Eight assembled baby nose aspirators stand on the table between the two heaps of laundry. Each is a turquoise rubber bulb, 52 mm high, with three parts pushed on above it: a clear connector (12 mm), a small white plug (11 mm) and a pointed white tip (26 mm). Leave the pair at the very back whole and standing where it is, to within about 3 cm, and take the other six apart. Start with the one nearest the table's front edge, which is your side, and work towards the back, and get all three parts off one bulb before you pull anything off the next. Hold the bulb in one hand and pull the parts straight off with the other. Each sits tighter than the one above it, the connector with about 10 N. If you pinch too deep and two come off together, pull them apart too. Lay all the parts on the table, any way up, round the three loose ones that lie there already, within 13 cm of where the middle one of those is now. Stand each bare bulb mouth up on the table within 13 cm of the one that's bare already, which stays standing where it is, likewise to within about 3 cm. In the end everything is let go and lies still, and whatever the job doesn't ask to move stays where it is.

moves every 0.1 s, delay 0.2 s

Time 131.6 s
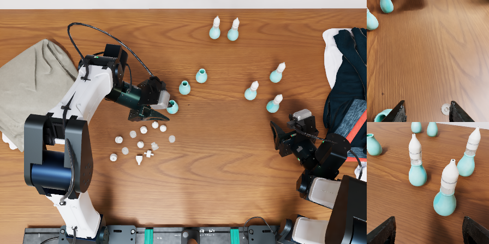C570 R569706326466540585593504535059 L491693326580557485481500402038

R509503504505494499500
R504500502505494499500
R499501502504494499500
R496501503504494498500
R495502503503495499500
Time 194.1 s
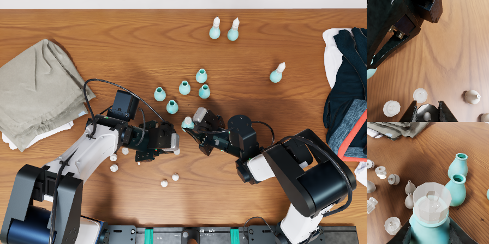C570 R501708323420537547552502586027 L493709304571571498496501400019

L492523491498496507490
L493520494499496506490
L493515496499497505490
L494514496498497505490
L495514498498498505490
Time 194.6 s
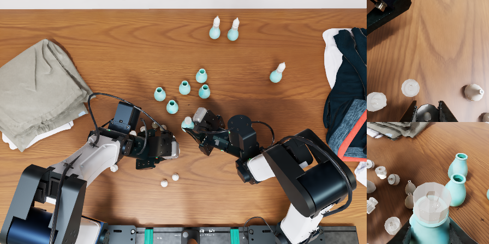C570 R501708323420537547552502586027 L491716301568574501500501400019

L495516498498498505490
L495517498498498504490
L495519496497498505490
L495518495496499505490
L494515496497499504490
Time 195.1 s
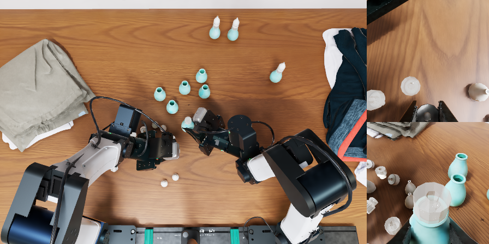C570 R501708323420537547552502586027 L491718302567574503501503400019

L494512497497499504490
L495510497498499504490
L495510497498499504490
L495510497497499504490
L496508498498499503490
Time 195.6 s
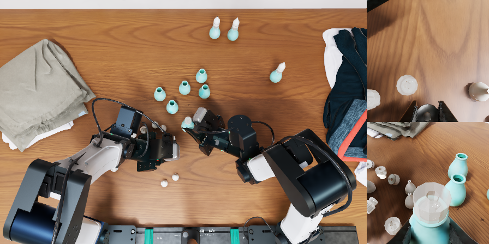C570 R501708323420537547552502586027 L491719302566575502501502400019

L497505498
L498502499
hold
hold
hold
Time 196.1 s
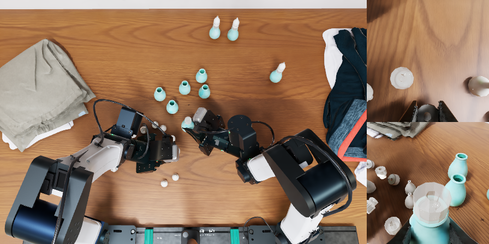C570 R501708323420537547552502586027 L490722301564577502502500400019

L500500500500500500520
L500500500500500500520
L500500500500500500514
hold
hold
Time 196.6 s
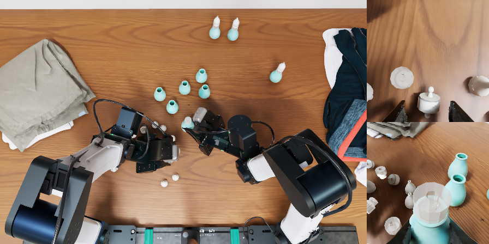C570 R501708323420537547552502586027 L490722301564577502502500400038

hold
L497488500500501498500
L494476501500502497500
L495460515502505493500
L499444538508508488500
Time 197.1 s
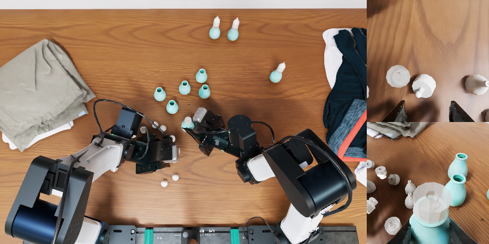C570 R501708323420537547552502586027 L488722297562578496502493400038

L507442557511511484500
L513449562510513482500
L520462555507513483500
L523469546507511484500
L523474537507509486500
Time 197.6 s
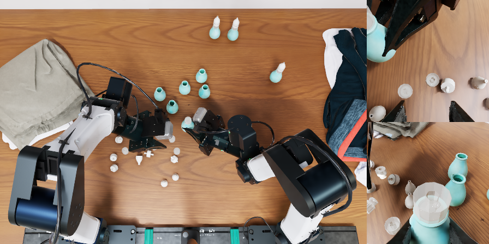C570 R501708323420537547552502586027 L490705314571570490493493400038

L525480523505507488500
L525484513504506490500
L526487505502506491500
L523488505502504492500
L518488507502503494500
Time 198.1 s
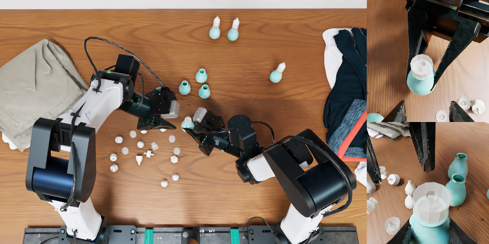C570 R501708323420537547552502586027 L497701322577562485484497401038

L515489506502501495500
L514490505502501496500
L514491504501500496500
L514491502501500497500
L513491502500500497500
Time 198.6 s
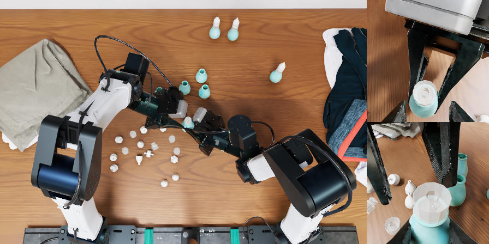C570 R501708323420537547552502586027 L502700322579560485482499402038

L511492500
L508492501
L506492502501500497500
L505492502501501497500
L504492501501501497500
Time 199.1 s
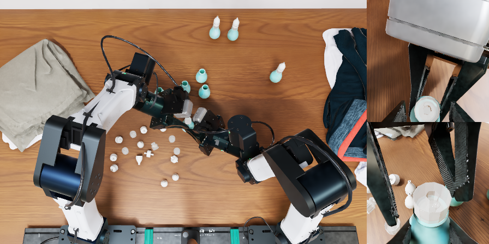C570 R501708323420537547552502586027 L505700322579560485482498402038

L504492501501501497500
L504492501501501497500
L504493501502501498500
L503494502
L502494502
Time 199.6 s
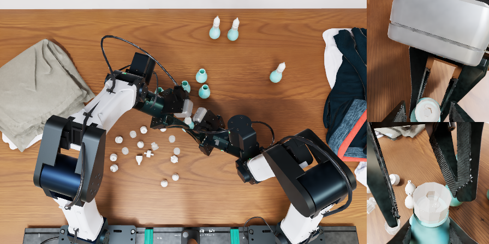C570 R501708323420537547552502586027 L505700322580559484482498402038

L501495503
L501495503
L500496502
L500497501
L500498500
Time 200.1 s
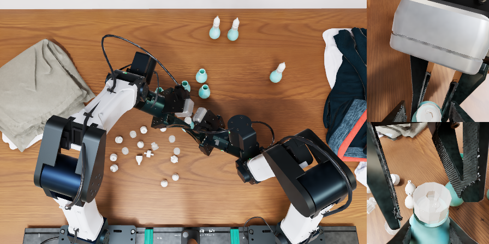C570 R501708323420537547552502586027 L506699323580558484482499402038

hold
hold
hold
hold
hold
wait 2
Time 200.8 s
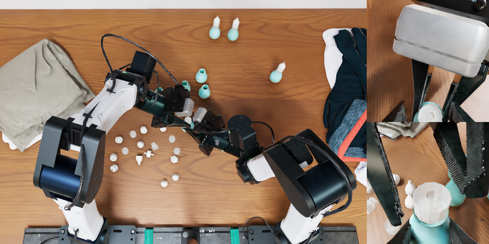C570 R501708323420537547552502586027 L506698323580558485482500402038

hold
L500501500500500500471
L500501500500500500471
L500501500500500500487
L499501500500500500492
R501506498499499498490 L498495500500500501492
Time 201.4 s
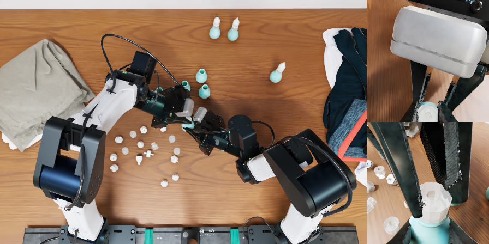C570 R502708323420537548552502585027 L506698323580558485482499402019

R503512497498499496490 L498490501501500502492
R504517497497499494490 L497481503502500503490
R506521497496500493490 L496472505504500504490
R507522499496501492490 L497465507506500502490
R509525498495503492490 L498461507508500500490
R512530497494504491490 L499460506508500499490
